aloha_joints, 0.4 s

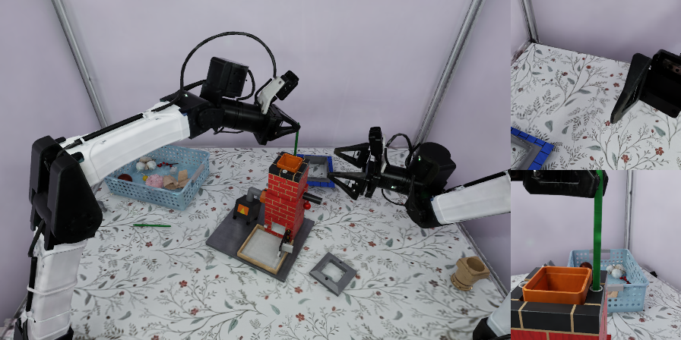R joints 14 98 41 64 -56 5, 359 -162 245, 33 94 7, 94 -33 2, 91. L joints -41 121 119 -24 30 11, 390 -58 325, 26 -89 -36, -96 -28 2, 5. Camera -184 17 678, 77 1 -64, 1 -100 -1
[-0.722, 2.105, 2.078, -0.412, 0.529, 0.191, 0.06, 0.246, 1.716, 0.723, 1.117, -0.981, 0.093, 0.97]

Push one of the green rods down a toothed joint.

[-0.722, 2.078, 2.035, -0.369, 0.519, 0.192, 0.00, 0.246, 1.716, 0.723, 1.117, -0.981, 0.093, 0.98]
